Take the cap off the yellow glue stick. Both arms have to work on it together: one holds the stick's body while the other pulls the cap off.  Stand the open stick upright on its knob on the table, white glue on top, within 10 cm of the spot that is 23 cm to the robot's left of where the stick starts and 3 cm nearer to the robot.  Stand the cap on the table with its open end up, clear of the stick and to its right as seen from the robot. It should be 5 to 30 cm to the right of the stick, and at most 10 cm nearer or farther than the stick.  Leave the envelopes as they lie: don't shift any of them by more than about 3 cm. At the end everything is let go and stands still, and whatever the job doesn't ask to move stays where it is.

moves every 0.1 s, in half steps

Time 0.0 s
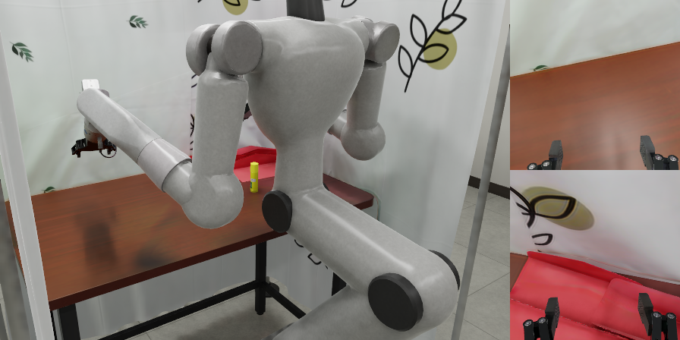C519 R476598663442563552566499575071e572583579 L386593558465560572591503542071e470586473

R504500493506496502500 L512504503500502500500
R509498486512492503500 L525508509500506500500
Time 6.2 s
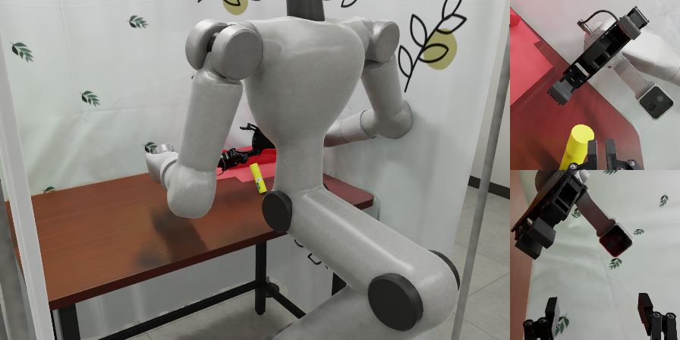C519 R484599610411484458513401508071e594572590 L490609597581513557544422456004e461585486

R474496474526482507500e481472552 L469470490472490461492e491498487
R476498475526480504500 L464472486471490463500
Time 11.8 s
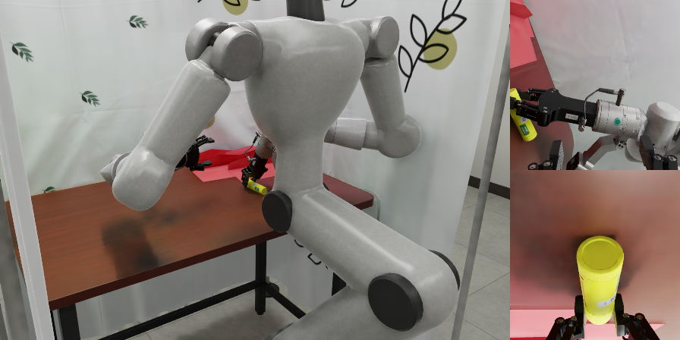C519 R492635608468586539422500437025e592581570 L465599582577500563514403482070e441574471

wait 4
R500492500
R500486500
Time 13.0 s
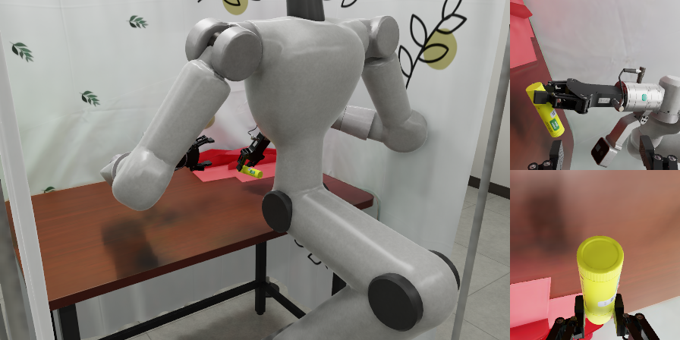C519 R486620605444582511435464433025e598577574 L465599582577500563514403482070e441574471

R483452501464484534490
R481456500463484536490e538454555
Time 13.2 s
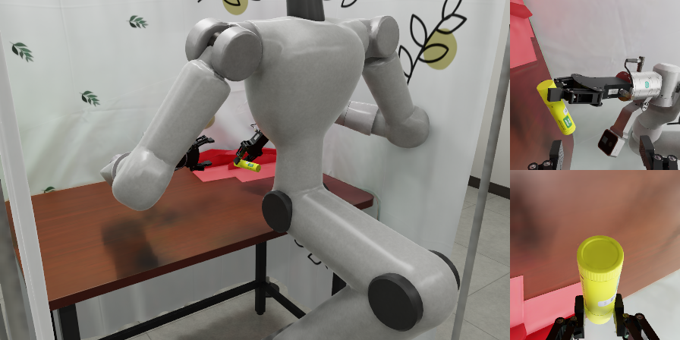C519 R483615603432573495446446436025e601574578 L465599582577500563514403482070e441574471

R478460501465484537490e532454558
R481466504467484534490
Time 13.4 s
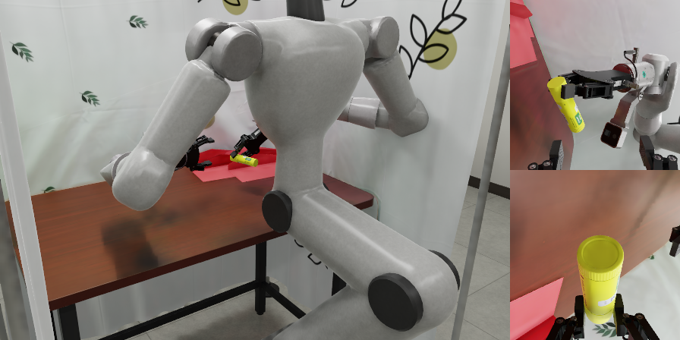C519 R480610602423562481458430441025e604570583 L465599582577500563514403482070e441574471

R475468498464484534490
R470466495463484536490e483486541
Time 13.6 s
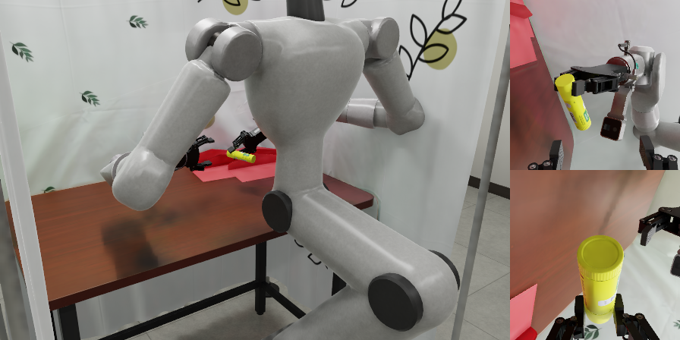C519 R477607601418547468472418450025e602570586 L465599582577500563514403482070e441574471

R467468493463484536490e473488547
R469470497464484534490
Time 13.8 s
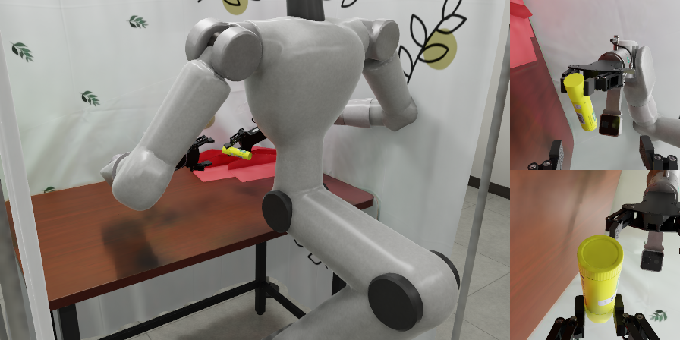C519 R474603599415530457487409461025e599569590 L465599582577500563514403482070e441574471

R464470494463484536490
R458470488462484537490
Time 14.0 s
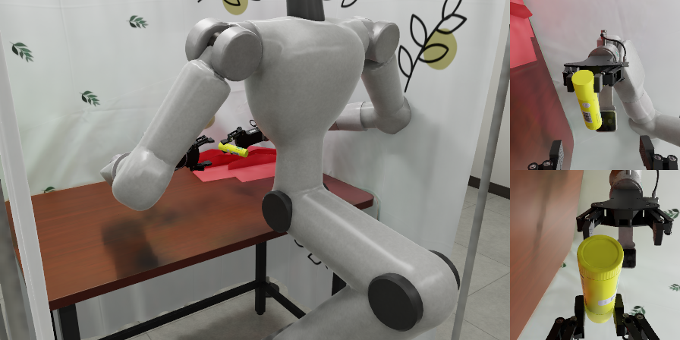C519 R471600598415512449502403474025e593570592 L465599582577500563514403482070e441574471

R459476486468486532490e430508532
R461480487473488528490e431502530
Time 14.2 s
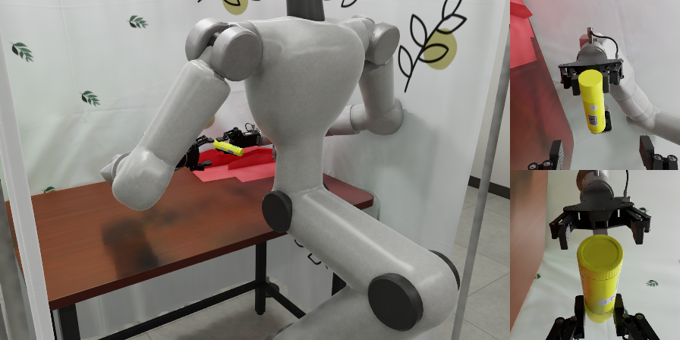C519 R468598596417496444514402486025e586572595 L465599582577500563514403482070e441574471

R472488492486492515490
R478494493497498505490
